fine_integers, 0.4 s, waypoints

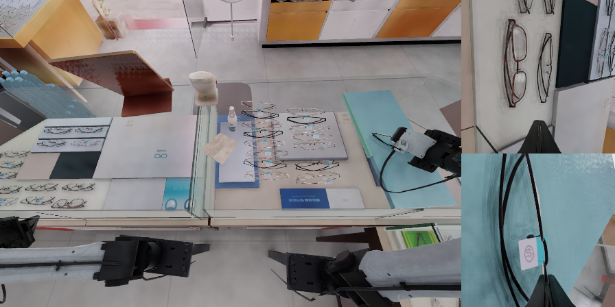R 369 -485 265, 73 -1 -69, 65 -29 70, 2. L 59 690 149, 61 29 -74, 74 13 66, 0. Camera 52 0 767, 43 8 -90, 9 -99 -4
36895,-48461,26516,20210,14916,8641,197,5870,68975,14852,16448,20942,9181,0

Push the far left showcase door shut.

36913,-48474,26529,20215,14930,8641,2084,8778,68319,15030,16539,19903,9326,7
